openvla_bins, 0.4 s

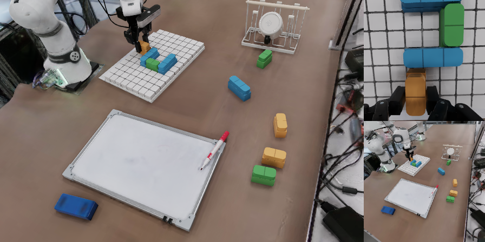R -169 -322 1166, 9 63 77, -59 66 -46, 30. Camera 740, -11 -63 -77

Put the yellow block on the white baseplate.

129 129 129 128 128 128 0
